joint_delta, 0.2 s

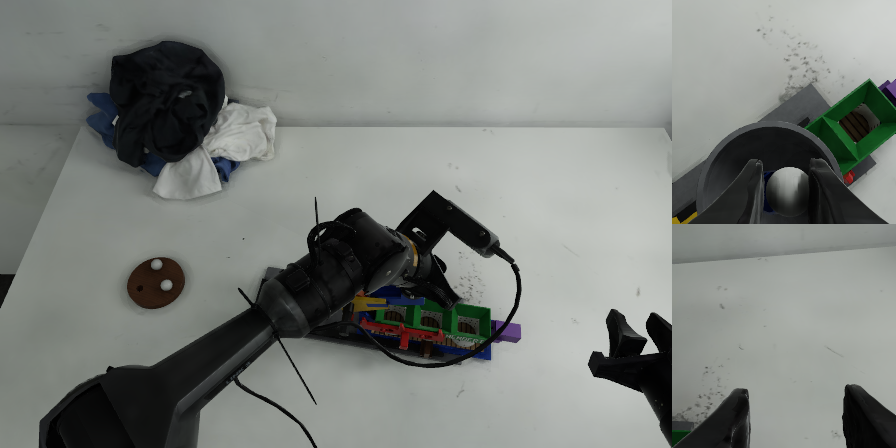R joints -8 31 -29 2 26 -3, 234 -324 262, 90 -12 -42, -12 -99 2, 36. L joints -49 108 -105 0 54 -2, 333 -97 221, 38 -43 -82, -74 -67 0, 18. Camera 18 25 774, 57 0 -82, 0 -100 0

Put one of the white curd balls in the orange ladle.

R500500500500500500501 L500500500500500501513
